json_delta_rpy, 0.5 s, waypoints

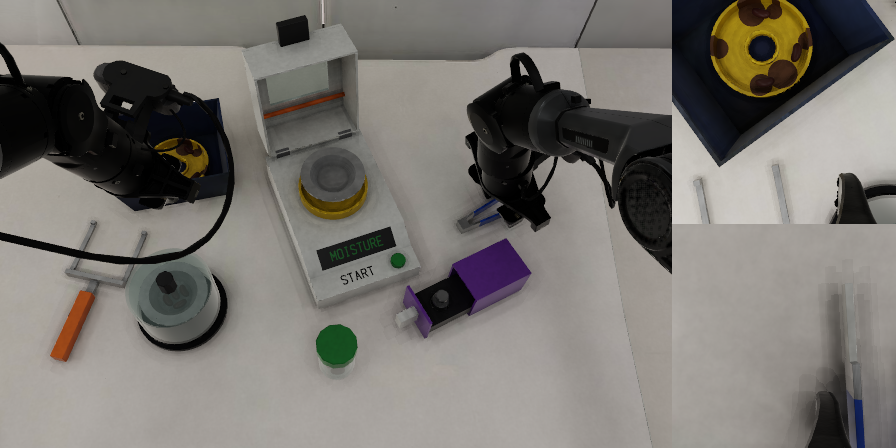R 426 -204 12, 10 -18 -98, -87 -49 0, 40. L 367 205 141, 32 -13 -94, -38 -93 0, 31. Camera 3 7 713, 49 1 -87, 1 -100 0

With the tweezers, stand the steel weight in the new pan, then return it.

{"right": {"position": {"x": -1.7, "y": -1.2, "z": 25.3}, "rotation": {"roll": 0.0, "pitch": 0.0, "yaw": 0.6}, "grip": 0.21}, "left": {"position": {"x": 0.1, "y": 0.1, "z": 0.0}, "grip": 0.32}}
